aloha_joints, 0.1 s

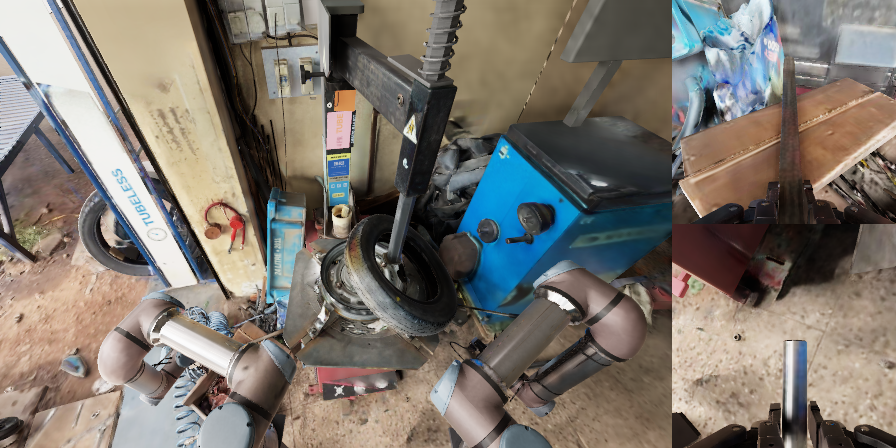R joints 39 -14 119 -182 -85 90, 344 -477 299, -8 23 -97, 62 -75 -23, 25. L joints -21 -186 -74 -52 54 -32, 419 596 192, 35 -71 -61, -90 -45 0, 21. Camera -72 74 1627, 69 4 -72, 6 -100 0
[-0.365, -3.247, -1.293, -0.900, 0.949, -0.565, 0.24, 0.684, -0.250, 2.078, -3.168, -1.476, 1.574, 0.28]

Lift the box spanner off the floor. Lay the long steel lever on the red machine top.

[-0.365, -3.236, -1.302, -0.901, 0.952, -0.566, 0.00, 0.686, -0.585, 2.212, -2.833, -1.513, 1.425, 0.00]
